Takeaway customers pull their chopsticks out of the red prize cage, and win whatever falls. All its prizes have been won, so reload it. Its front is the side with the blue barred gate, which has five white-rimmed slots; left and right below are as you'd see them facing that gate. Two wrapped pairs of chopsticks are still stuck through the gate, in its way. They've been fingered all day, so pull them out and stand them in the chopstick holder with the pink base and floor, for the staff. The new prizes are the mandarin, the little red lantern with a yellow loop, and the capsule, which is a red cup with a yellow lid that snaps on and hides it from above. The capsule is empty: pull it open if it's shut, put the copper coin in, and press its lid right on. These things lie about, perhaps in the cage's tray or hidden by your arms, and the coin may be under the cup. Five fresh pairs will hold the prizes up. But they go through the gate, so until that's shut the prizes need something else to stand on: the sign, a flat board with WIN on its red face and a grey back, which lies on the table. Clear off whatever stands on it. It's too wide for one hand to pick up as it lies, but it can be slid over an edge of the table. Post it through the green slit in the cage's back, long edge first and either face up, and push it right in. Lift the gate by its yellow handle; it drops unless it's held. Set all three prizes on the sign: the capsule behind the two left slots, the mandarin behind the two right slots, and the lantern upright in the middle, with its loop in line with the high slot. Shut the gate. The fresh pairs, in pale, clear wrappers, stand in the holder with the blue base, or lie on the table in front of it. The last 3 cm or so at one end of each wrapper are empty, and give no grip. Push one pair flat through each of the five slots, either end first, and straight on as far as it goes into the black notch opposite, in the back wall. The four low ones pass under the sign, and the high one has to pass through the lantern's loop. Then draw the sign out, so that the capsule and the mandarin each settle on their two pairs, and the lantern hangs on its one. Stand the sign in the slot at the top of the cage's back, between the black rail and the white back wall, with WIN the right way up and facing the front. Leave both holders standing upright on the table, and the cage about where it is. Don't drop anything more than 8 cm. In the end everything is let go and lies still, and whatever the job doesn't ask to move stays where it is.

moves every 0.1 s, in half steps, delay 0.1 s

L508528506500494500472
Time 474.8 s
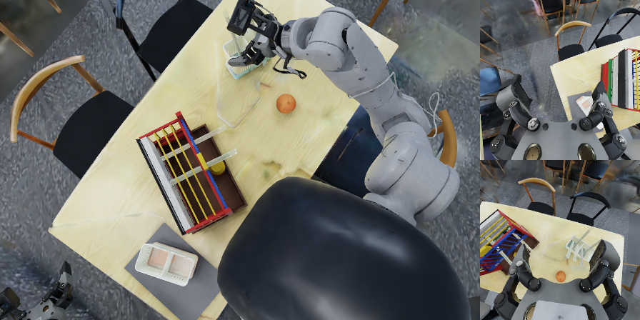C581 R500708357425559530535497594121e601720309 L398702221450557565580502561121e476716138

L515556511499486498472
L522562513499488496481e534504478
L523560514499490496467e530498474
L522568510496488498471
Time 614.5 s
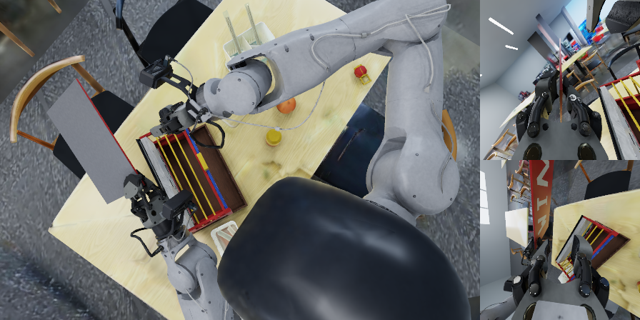C581 R460705301422560484535563569042e582658340 L443704276448474581555563555005e505729151

R545534512507498505500 L487498479507502486496
R545532509507498505508 L487498479507502486496
R552536511512496508508 L485498473510502481496
R566548515512496508506 L482498468510502478496
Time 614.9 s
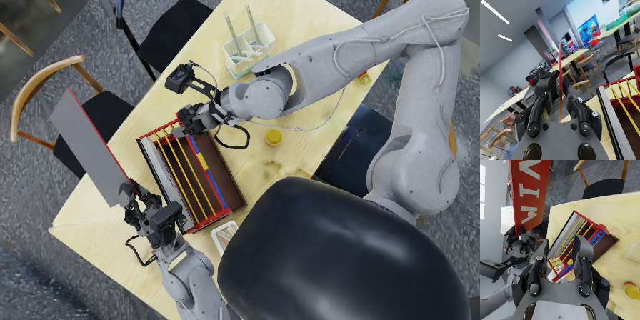C581 R470712304419557486529559576049e594662339 L440704271446475581563551558005e506728148

R545534512507498505500 L489500478505502485496
R545534512505498506505 L487498479507502486496
R552536511512494511500 L486498475508504482496
R566550515512496508500 L481496469509504479496
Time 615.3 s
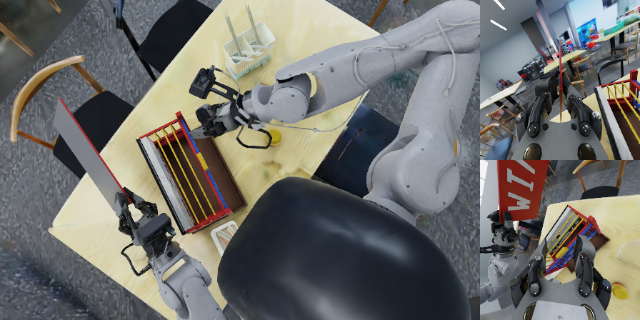C581 R478717305416553487522555580053e604665336 L438703267445477580569541559005e508727145

R546534510507498505500 L487498479507502486496
R545534512505500506500 L487498479507500486496
R553536512511496509500 L486498475510502481496
R566550515511496506500 L482496468510504478496
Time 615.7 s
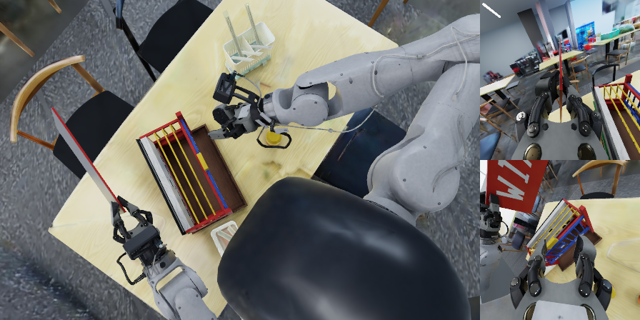C581 R489725307413547488515549586054e617668330 L435703262444479580575527560005e510725142

R545534512507500505500 L489498478507502486496
R546534513507500505508 L486498478507502486496
R553538512511496509508 L485498473510504481496
R565550520512496508506 L481496469510502478496
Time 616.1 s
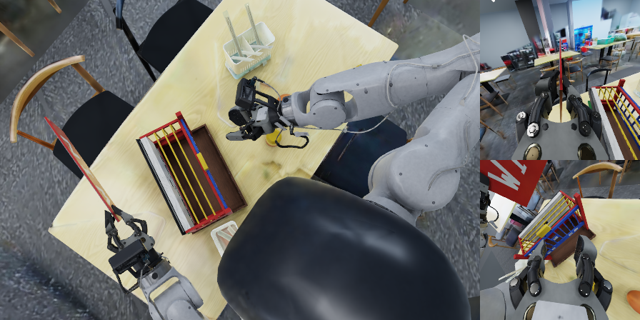C581 R498731309410542488508543590061e625669323 L432702257443481580579513559005e512724140

R546538516505498503500 L487500479507502486496
R546536516507500505505e515484487 L490498479507502486496
R553538512512496508500e514482488 L486500475510504481496
R569556512512496505500 L484498469510504478496
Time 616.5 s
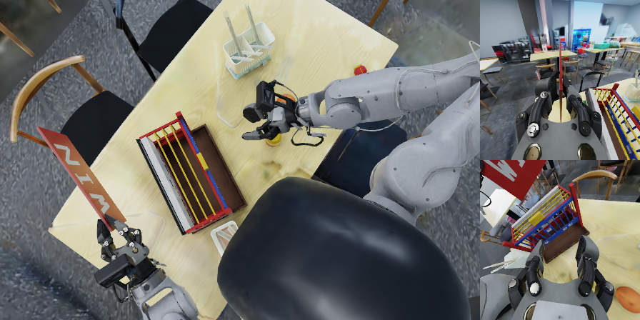C581 R506736311408538488503538593065e630668319 L430701253443482580581502558005e513723139

R547538512508498503500 L487500479507502486496
R545538512507498505500 L490500482507502486496
R551540514511496509500 L490504479510504481496
R566554515512496508500 L485504473510504478496
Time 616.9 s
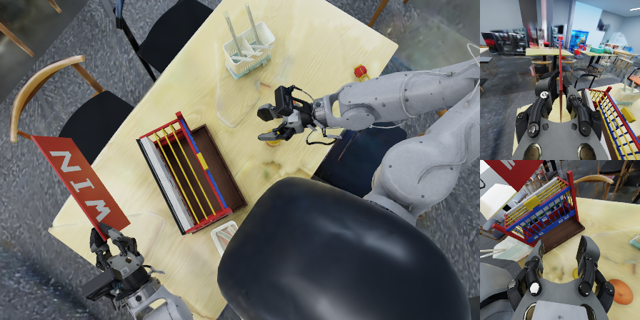C581 R516743313406533488498531595066e632666318 L427701248442485580582488556005e515722137

R545538509508496503500 L490504482507502486496
R539542506508496503507 L490504482507502486496
R541548507511494509507 L491506481510504481496
R553566509514494507500 L487508476510502478496
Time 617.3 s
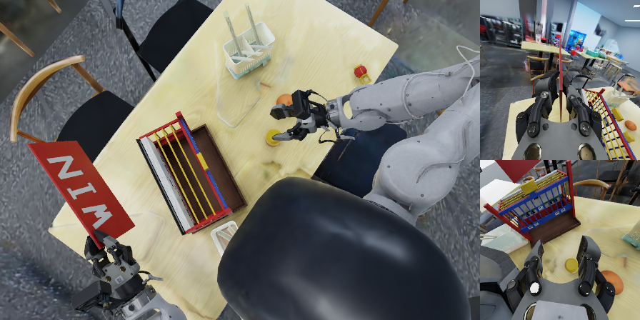C581 R526751316405527487493522597072e629667320 L425702244442487581580472553005e516722136

R535546504508494503500 L493506485507502486496
R530550501508494503500 L493506485507502486496
R530556504514492509500 L491510484510504481496
R540574500514490507500 L489514481510504478496
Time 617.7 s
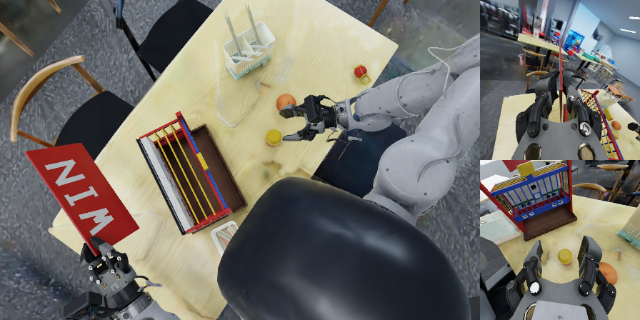C581 R533761318403522487489513599073e620671327 L423704241442489581577459549005e517721135

R526554496508492503500 L491512487507502486496
R525556492508492503500 L492512488507502486496
R528562499512492508500 L494516487510504481496
R536578495512490508500e446582499 L491520484510504478496
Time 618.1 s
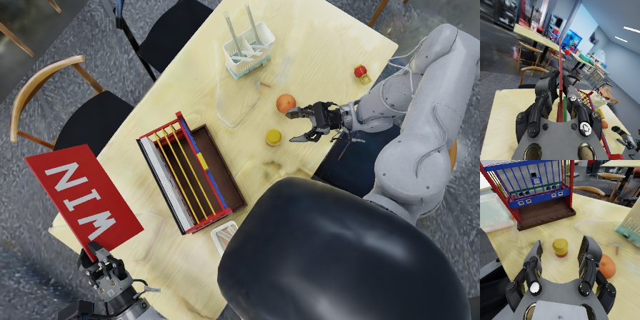C581 R539771319403517485485504599073e608680333 L422706238443491582572447545005e518721135

R523556493507492505500e477560491 L492514488505502485496
R512528492 L494520487510504481496
R503508495 L491530484516506470496
R499502498 L489542481517506464496
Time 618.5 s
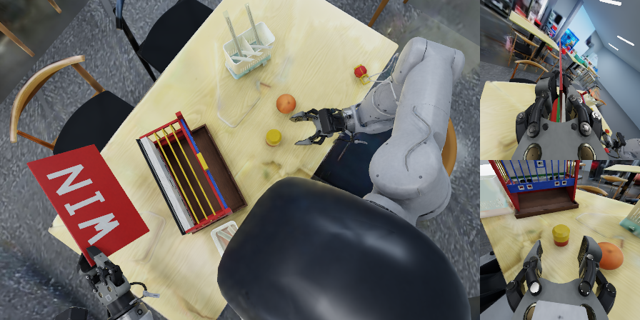C581 R542778318403516482482501598073e603688332 L420710235444494583564433538005e518720135

L490542482515506466496
L493548485516506467496
Re515498495 L494552487518504466496
Re516498494 L495554491517504464496
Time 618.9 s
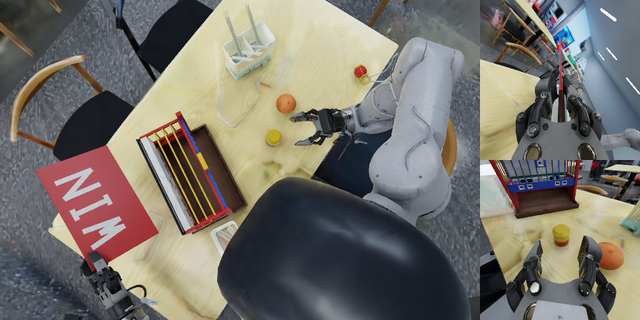C581 R541778318403516481481501598073e603688332 L419720232447497585546415526005e519721135

R503500503 L495552491518506466496
R504500502 L493554492518506466496
L493556492518506466496
L495562494518506466496
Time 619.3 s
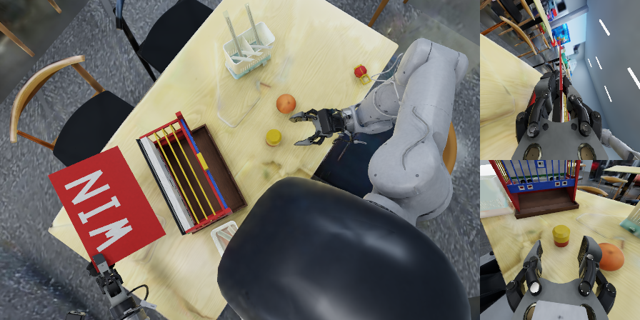C581 R542778318403516482482501598073e605688331 L418731231450500586523404513005e518721136

L496568493516506467496
L497544497510504481496
L499544498508502488496
Re512498495 L500556500509502486496
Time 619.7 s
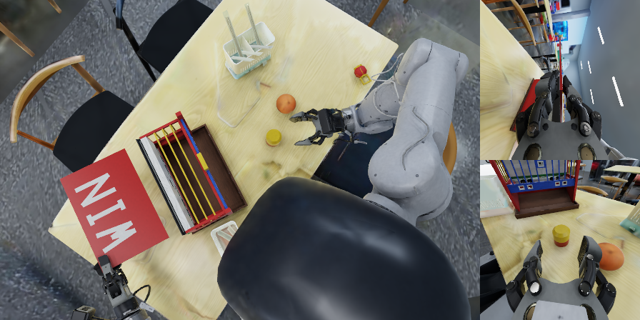C581 R542778318403516482482501598073e605688331 L417741230452500588508400505005e516723138

Re513500494 L499576498508502482496
L498544501506502489496
L500542503
L501548502
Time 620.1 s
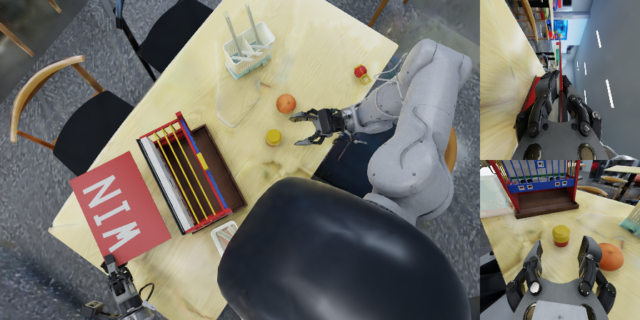C581 R542778318403516482482500598073e607688331 L417753229453500588501400501005e514725142

L501560502
L501546502
L500526503
L505520506
